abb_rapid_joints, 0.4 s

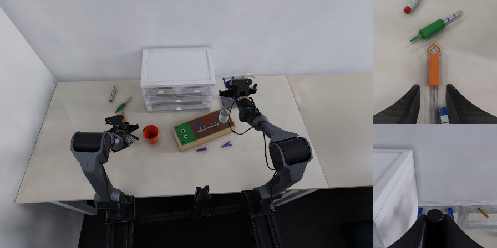R joints 5 94 -52 19 -23 -14, 479 -223 243, 96 7 -26, 7 -100 -2, 16. L joints -8 107 -30 -23 -35 9, 388 318 54, 77 17 -62, 22 -98 0, 25. Camera -159 30 990, 50 -3 -87, -5 -100 1
T_ROB_R: MoveAbsJ [4.6,93.9,-52.3,19.0,-22.7,-13.9], vmax, fine, tool0;
T_ROB_R: g_MoveTo 15.5;
T_ROB_L: MoveAbsJ [-7.8,106.7,-30.1,-23.0,-34.7,9.3], vmax, fine, tool0;
T_ROB_L: g_MoveTo 25.5;

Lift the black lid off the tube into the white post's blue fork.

T_ROB_R: MoveAbsJ [3.9,94.2,-53.1,16.9,-22.1,-12.4], vmax, fine, tool0;
T_ROB_R: g_MoveTo 9.3;
T_ROB_L: MoveAbsJ [-8.0,108.5,-31.3,-23.3,-36.8,8.9], vmax, fine, tool0;
T_ROB_L: g_MoveTo 24.1;
